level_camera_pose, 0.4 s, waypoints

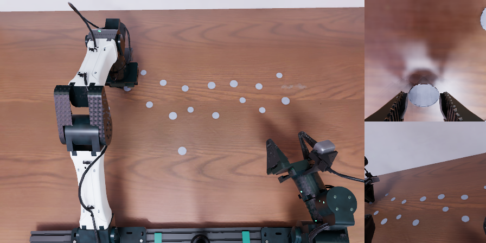R 225 719 203, -32 7 94, 90 34 28, 96. L -212 883 437, 2 100 -1, 100 -2 -1, 24. Camera 906, -4 94 33, 100 4 0
R556680301468507594590534528096 L447721359502600499600498499024

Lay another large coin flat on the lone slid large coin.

L470709331502600503594499467014
